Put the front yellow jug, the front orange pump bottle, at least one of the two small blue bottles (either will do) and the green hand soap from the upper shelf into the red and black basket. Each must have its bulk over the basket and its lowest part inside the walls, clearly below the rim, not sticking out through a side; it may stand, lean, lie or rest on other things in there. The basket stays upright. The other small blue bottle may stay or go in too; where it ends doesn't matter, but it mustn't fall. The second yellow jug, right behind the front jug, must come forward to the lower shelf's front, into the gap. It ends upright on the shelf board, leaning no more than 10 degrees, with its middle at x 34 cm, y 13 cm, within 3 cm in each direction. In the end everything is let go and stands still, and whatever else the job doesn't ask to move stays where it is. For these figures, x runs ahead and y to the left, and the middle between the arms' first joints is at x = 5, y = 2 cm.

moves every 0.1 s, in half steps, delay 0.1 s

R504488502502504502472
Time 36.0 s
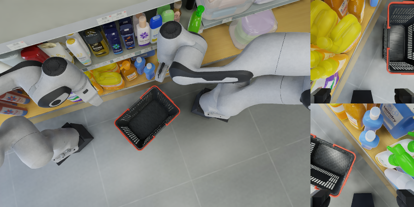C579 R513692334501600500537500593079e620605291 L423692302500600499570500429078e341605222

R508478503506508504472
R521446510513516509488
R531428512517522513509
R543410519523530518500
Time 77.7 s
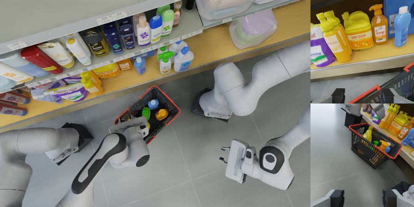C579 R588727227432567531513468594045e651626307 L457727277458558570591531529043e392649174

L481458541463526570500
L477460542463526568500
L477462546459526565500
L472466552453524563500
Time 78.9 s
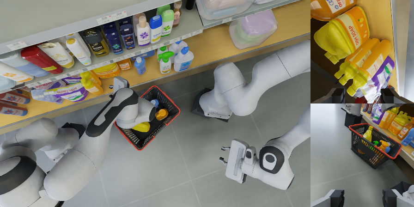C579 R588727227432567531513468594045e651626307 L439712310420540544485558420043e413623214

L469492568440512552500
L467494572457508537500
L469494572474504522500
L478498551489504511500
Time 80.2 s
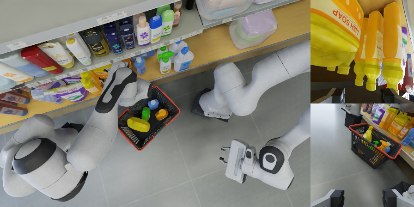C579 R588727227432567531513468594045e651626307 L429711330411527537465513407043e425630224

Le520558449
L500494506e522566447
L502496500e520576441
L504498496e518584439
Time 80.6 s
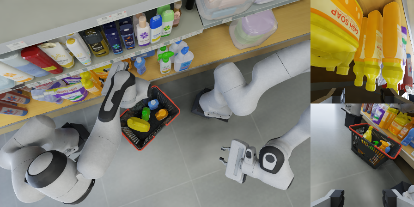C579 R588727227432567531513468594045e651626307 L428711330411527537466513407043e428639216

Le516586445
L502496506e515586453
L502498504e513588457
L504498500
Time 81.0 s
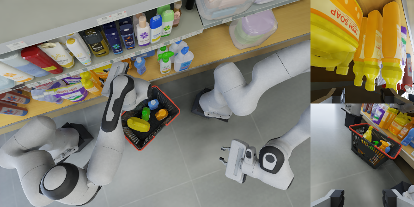C579 R588727227432567531513468594045e651626307 L428711330411527537466513407043e431650208

L506498498
hold
L498498504
hold
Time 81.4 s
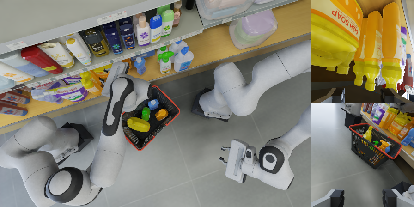C579 R588727227432567531513468594045e651626307 L428711330411528537465513407043e432656206

hold
hold
hold
hold
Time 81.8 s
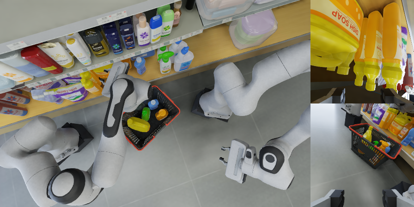C579 R588727227432567531513468594045e651626307 L429711330411527538465514407043e432658205

hold
hold
L493502512
L486502521
L466504550
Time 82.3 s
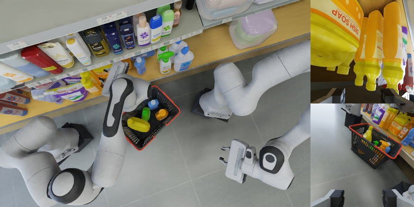C579 R588727227432567531513468594045e651626307 L428711331411527537465513407043e433658206

L455504567
L448506576
L453508571498502500500
L464512552494502502500
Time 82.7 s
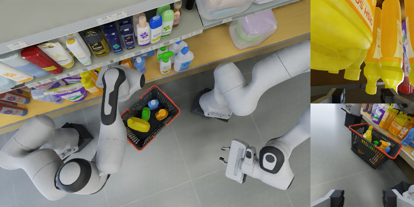C579 R588727227432567531513468594045e651626307 L418712344411528537465513407043e437660214

L467514538492504503500
L472512524494504504500
L473510516496502504500
L475508510496502504500
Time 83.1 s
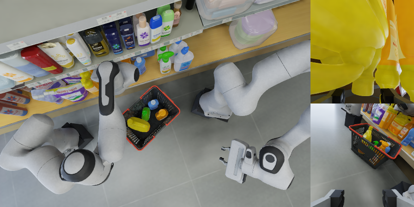C579 R588727227432567531513468594045e651626307 L411714352411528537464508407043e439660221

L479508511496502502500
L488504505498502502460
L496502502498502500460
L504500498500500500470
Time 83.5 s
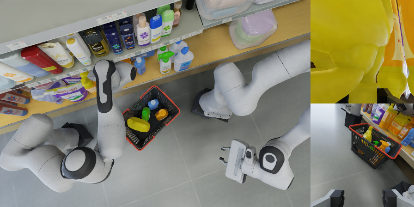C579 R588727227432567531513468594045e651626307 L407715354411528537463505407030e440660222

L504500498500500500470
L504500498500500500470
L504498496
L506496494
L507494492
L505494492
L502494496
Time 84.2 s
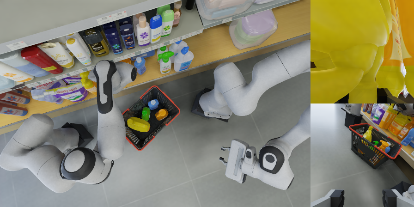C579 R588727227432567531513468594045e651626307 L408715353411528537463505407030e440660222

L500494498
L500494498
L498494498
L498494500
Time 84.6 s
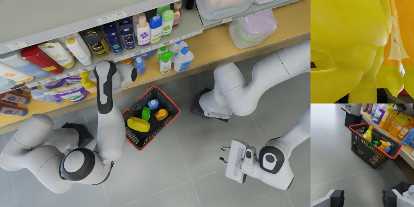C579 R588727227432567531513468594045e651626307 L409715352411528537463505407030e439660221

L498494500
L498494500
L498494500
L498494500
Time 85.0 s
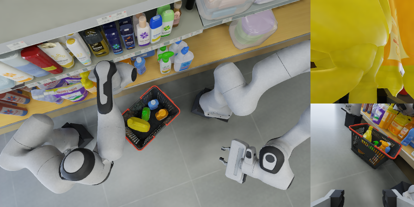C579 R588727227432567531513468594045e651626307 L408715352411528537463505407030e439659221

L498496500
L498496502
L498496502
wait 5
L502496494
L507494486
L514490469
L519486455
L524486448
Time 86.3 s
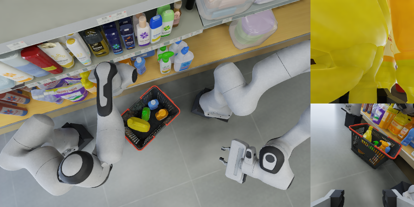C579 R588727227432567531513468594045e651626307 L410713349411527537463505407030e438659218

L528488448
L537496455
L547502459
L551506464
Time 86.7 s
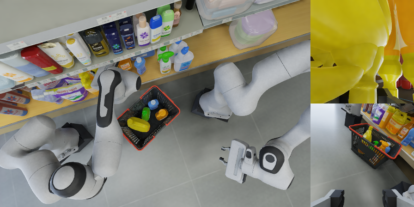C579 R588727227432567531513468594045e651626307 L416710338411527537463505407030e434656210

L551508466
L530512476
L513514487
L492518501
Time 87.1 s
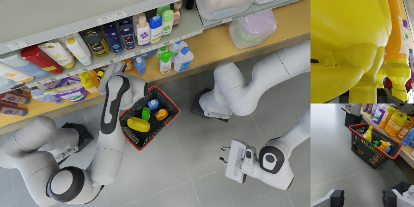C579 R588727227432567531513468594045e651626307 L424711332411527537463505407030e432656206

L485520509
L487520511
L489518507
L498512502500502498518
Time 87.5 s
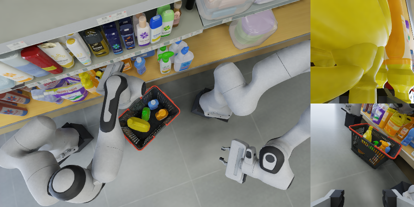C579 R588727227432567531513468594045e651626307 L420714334411527537463505407030e433657207

L502512500500502498518
L504510500500502500518
L504516498
L504522496
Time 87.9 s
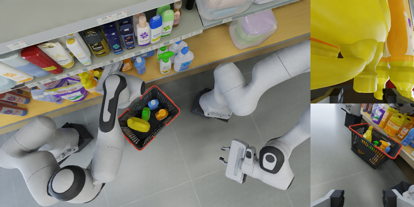C579 R588727227432567531513468594045e651626307 L420713334411527537463505407048e433657207

L504520496
L504514498
L500506500
L500506500
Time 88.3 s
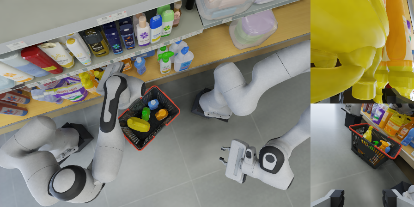C579 R588727227432567531513468594045e651626307 L420715334411527537462505407047e433657207

L500504500
hold
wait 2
L508496497
L517492493
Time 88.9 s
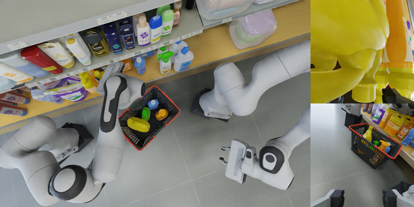C579 R588727227432567531513468594045e651626307 L421715334411527538462505408047e433657207

L533484482
L542476473
L547472455
L542472441
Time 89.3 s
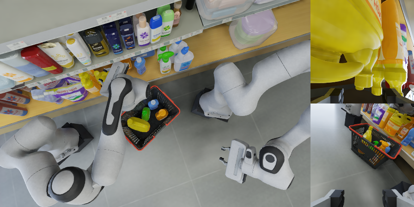C579 R588727227432567531513468594045e651626307 L428712330412528538462505408047e432657205

L535474436
L531476438
L519484457
L512490475
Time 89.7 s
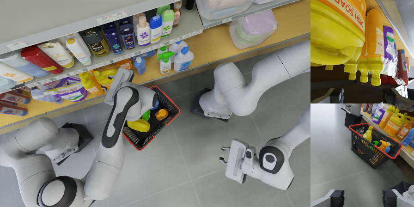C579 R588727227432567531513468594045e651626307 L435708318412527538462505408047e427654199

L503494492
L500496498
hold
hold
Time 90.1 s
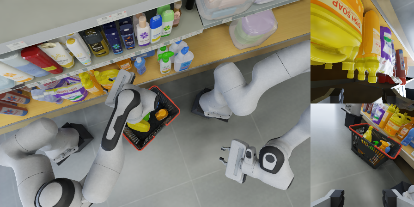C579 R588727227432567531513468594045e651626307 L436707316411527538462505408047e426654198

hold
hold
hold
hold
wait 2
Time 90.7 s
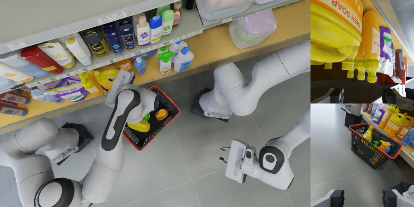C579 R588727227432567531513468594045e651626307 L436707316411527537462505407047e426654198

hold
hold
hold
hold
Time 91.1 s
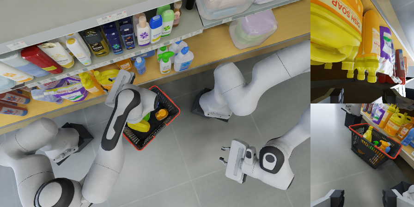C579 R588727227432567531513468594045e651626307 L436707316411527537462505407047e426654198

hold
hold
hold
hold
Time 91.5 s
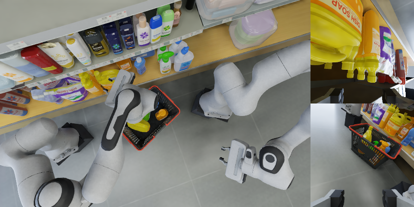C579 R588727227432567531513468594045e651626307 L436707316411527537462505407047e426654198

done
